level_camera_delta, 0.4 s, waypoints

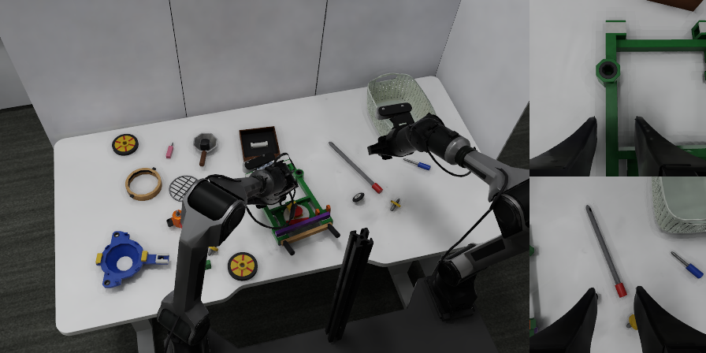R 299 1041 832, -14 86 49, 97 1 26, 31. L 3 1168 771, -14 92 38, 93 -1 38, 30. Camera 1231, 0 81 58, 100 0 0

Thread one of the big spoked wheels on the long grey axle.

R508540491515483496509 L489500474486486486520
